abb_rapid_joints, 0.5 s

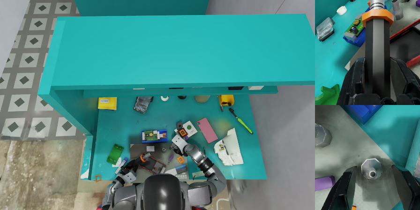R joints -23 -38 31 -13 26 63 16, 249 -107 16, 32 35 -88, 74 -67 0, 43. L joints 36 27 0 -9 15 -34 -24, 156 125 68, 73 -58 -37, -68 -57 -46, 28. Camera 9 27 1188, 39 -2 -92, -3 -100 1
T_ROB_R: MoveAbsJ [-23.0,-37.7,31.3,-12.6,26.0,63.0,16.1], vmax, fine, tool0;
T_ROB_R: g_MoveTo 42.9;
T_ROB_L: MoveAbsJ [35.6,27.2,0.3,-9.4,15.4,-34.0,-23.6], vmax, fine, tool0;
T_ROB_L: g_MoveTo 27.8;

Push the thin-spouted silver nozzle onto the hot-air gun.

T_ROB_R: MoveAbsJ [-23.2,-37.3,31.9,-12.6,25.8,63.3,16.0], vmax, fine, tool0;
T_ROB_R: g_MoveTo 11.8;
T_ROB_L: g_MoveTo 11.7;
